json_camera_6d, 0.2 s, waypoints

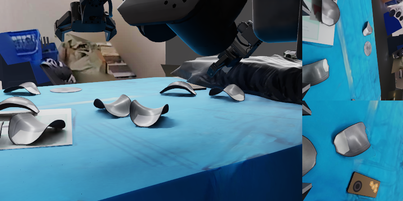R 247 -95 1311, -47 66 58, 65 -18 74, 107. L -174 -158 887, -25 41 88, 95 -6 30, 107. Camera 245, 0 -98 -19
{"right": {"position": [0.247, -0.095, 1.311], "rotation": [-0.593, -0.727, 0.346, 0.651, -0.181, 0.737], "gripper": 0.107}, "left": {"position": [-0.174, -0.158, 0.887], "rotation": [-0.178, -0.911, 0.372, 0.951, -0.062, 0.303], "gripper": 0.107}}

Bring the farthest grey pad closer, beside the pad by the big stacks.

{"right": {"position": [0.217, -0.110, 1.328], "rotation": [-0.653, -0.714, 0.253, 0.539, -0.204, 0.817], "gripper": 0.107}, "left": {"position": [-0.174, -0.158, 0.887], "rotation": [-0.178, -0.911, 0.372, 0.951, -0.062, 0.303], "gripper": 0.107}}
